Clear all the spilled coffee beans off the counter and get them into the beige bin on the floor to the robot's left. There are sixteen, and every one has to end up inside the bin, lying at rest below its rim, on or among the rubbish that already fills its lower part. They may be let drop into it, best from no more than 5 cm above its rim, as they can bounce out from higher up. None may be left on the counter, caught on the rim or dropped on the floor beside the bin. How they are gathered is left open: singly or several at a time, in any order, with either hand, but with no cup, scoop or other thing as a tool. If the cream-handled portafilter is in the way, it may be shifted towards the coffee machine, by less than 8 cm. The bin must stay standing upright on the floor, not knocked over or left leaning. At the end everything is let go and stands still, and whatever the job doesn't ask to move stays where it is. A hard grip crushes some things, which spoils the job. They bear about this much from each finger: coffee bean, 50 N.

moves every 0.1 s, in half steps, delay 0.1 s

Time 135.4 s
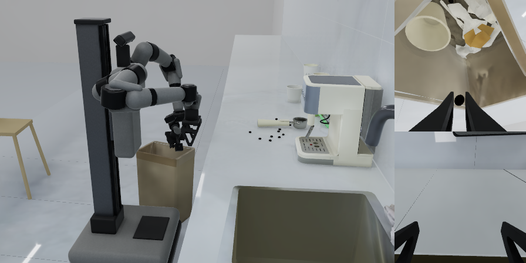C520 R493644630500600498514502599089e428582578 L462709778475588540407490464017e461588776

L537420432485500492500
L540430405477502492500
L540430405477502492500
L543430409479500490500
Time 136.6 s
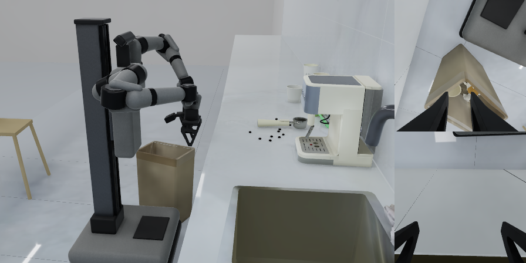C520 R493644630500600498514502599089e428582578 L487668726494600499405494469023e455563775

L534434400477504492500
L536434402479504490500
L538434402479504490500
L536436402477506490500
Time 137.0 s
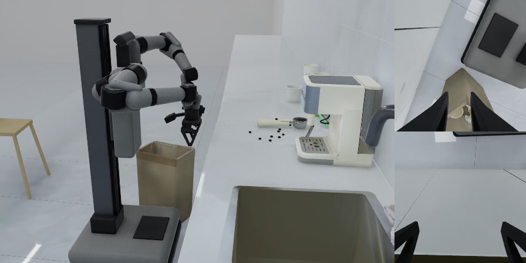C520 R493644630500600498514502599089e428582578 L495655707500599483405495470023e458561772

L538436404477504490500
L541436407479502490500
L540434403479502490500
L540436403479504490500
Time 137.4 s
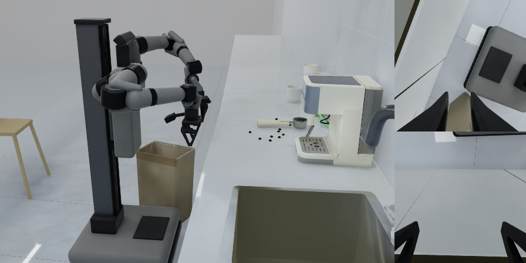C520 R493644630500600498514502599089e428582578 L503642687506594467404497473023e464560767

L540436403479504490500
L538436404479502490500
L538436402477502490500
L522462441487504495500
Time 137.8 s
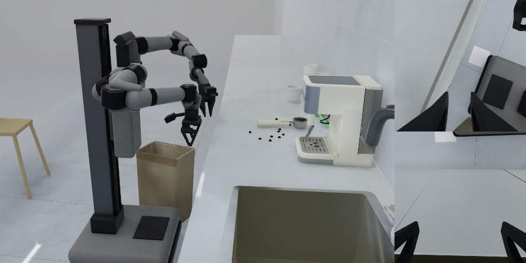C520 R493644630500600498514502599089e428582578 L512628668512587453403500474023e470560761

L504490481
L496506504
L496506504
L496506504
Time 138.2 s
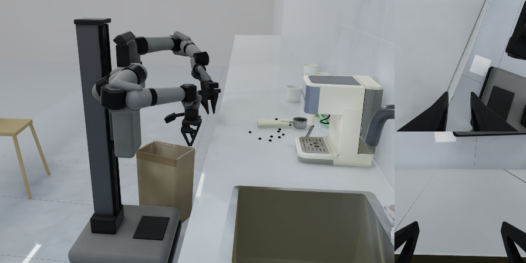C520 R493644630500600498514502599089e428582578 L514624662514585448403501476023e473560758

L496506504
L496504504
L498502502
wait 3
L513502493498498498500e508508495
L551502471495496492500e532532479
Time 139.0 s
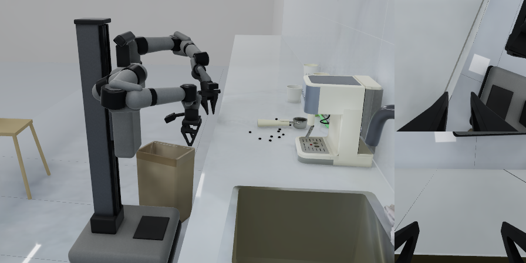C520 R493644630500600498514502599089e428582578 L514625662513585449403500475023e474562757

L598502439490490485500e557564454
L626508414484484484500e573594432
L629520406481478490500e572614418
L622534413480472498500e559622411
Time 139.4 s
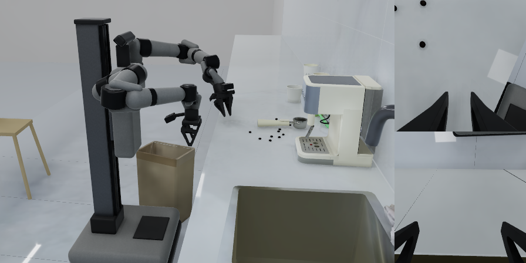C520 R493644630500600498514502599089e428582578 L536624652527579445406508466023e483573749

L599544427480470504500e539614413
L567552447485474508500e523594427
L537540468491482507500e509562453
L512518485496492504500e504528477
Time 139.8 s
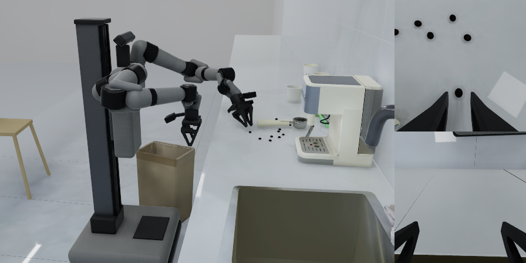C520 R493644630500600498514502599089e428582578 L554632640536574443414502449023e490591735

L503502494
L506494499
L506494499
L504496500
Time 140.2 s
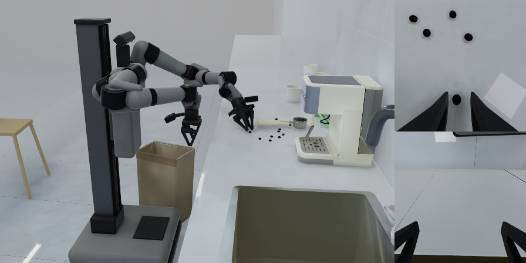C520 R493644630500600498514502599089e428582578 L555634639535574443415499447023e491595732

L504496500
L504496500
hold
hold
hold
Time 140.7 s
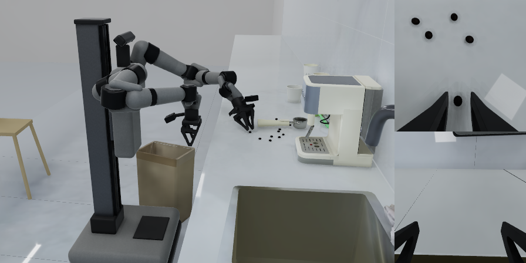C520 R493644630500600498514502599089e428582578 L555634639536574443415500447023e491595732

hold
L502508502
L502516500
L502520500
L500518496
L495522494
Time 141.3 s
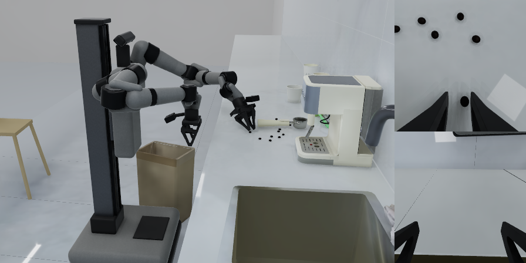C520 R493644630500600498514502599089e428582578 L557635640538574444416502446023e491595732

L493522495
L495512494498502502483
L495508494498502502483
L496506496498502500491
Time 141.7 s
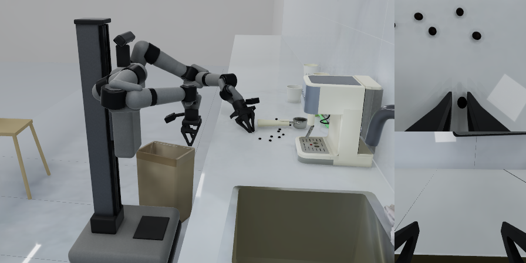C520 R493644630500600498514502599089e428582578 L557637639538574444416502446012e491596732

L496508498
L494506497
L494508499
L491476507
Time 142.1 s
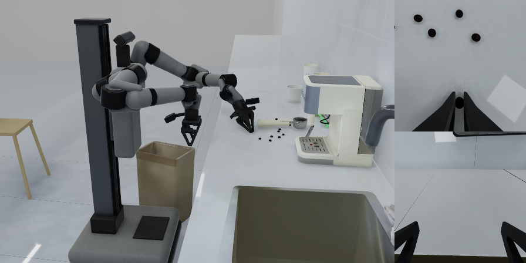C520 R493644630500600498514502599089e428582578 L557637639538573443416502446009e491596732

L485444514
L470416539
L460402562
L475440551
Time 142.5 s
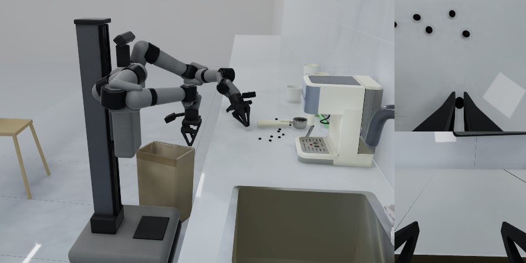C520 R493644630500600498514502599089e428582578 L551628643535574442415499447009e490594737

L499482526
L504494504
L502492500
L502492500
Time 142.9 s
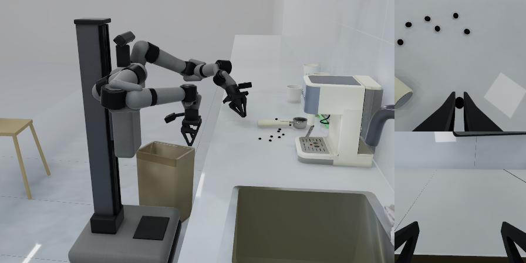C520 R493644630500600498514502599089e428582578 L549623648536573442415500447009e489591743

L502494500
L502494500
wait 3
L488500503506506499500e498488504
L453502515517518494500e490460521
L408508540533534490500e477422547
L371518576548544493500e457392565
L353528618554542500500e437376571
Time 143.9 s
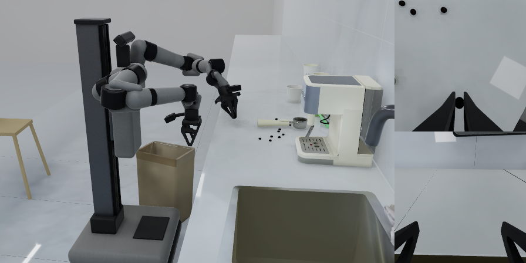C520 R493644630500600498514502599089e428582578 L536626653529581449408510462009e486583748

L348534647555534506500e417378573
L355528650550524513500e408394564
L381516627538514514500e417418549
L424504580521506508500e441450530
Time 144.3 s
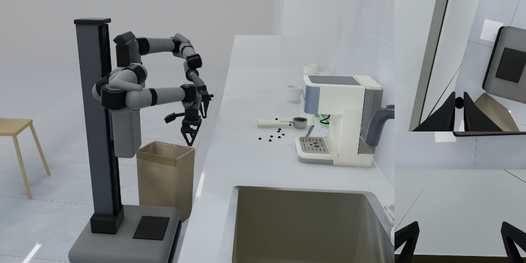C520 R493644630500600498514502599089e428582578 L505634679513596476401511489009e473562760

L471498533508502503500e471478515
L493498509
L496500500
hold
